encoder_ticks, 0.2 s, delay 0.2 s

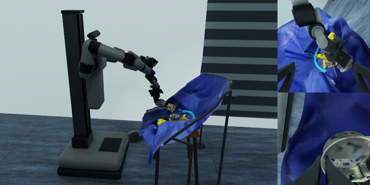R joints -76 -5 -94 -66 29 36 -46, 427 108 78, -3 9 -100, 95 30 0, 6. L joints 10 87 10 -102 54 -70 -76, 377 265 294, 8 -95 -30, -59 20 -78, 89. Camera 476 -1755 830, -9 94 -34, 100 10 0
1183,1990,973,1298,2378,2454,1521,6,2166,3039,2164,888,2659,1254,1181,89

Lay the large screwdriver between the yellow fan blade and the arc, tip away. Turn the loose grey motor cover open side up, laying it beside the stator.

1215,1921,950,1365,2342,2473,1503,0,2178,3035,2182,882,2669,1259,1178,90
